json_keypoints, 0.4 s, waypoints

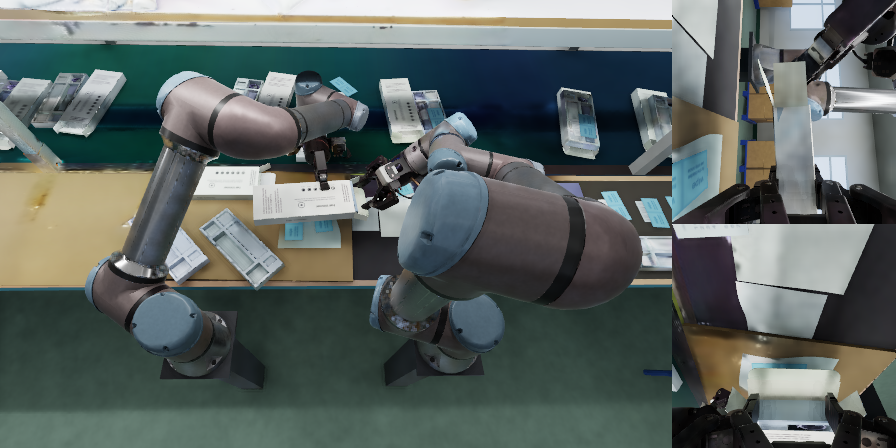R 361 -103 123, -8 67 -74, -99 -13 -1, 67. L 380 0 122, -99 -17 0, 0 1 100, 32. Camera -175 -5 930, 49 -3 -87, -1 -100 2
{"right": {"points": [371.3, -183.2, 212.0, 404.2, -97.5, 123.3, 318.1, -109.2, 122.6]}, "left": {"points": [498.4, 20.1, 122.0, 380.1, 0.3, 148.2, 380.0, -0.1, 96.4]}}

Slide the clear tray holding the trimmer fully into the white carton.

{"right": {"points": [368.8, -182.9, 203.7, 402.3, -95.2, 117.3, 316.3, -106.1, 116.4]}, "left": {"points": [498.4, 20.2, 121.7, 380.1, 0.2, 132.0, 380.1, 0.1, 112.0]}}
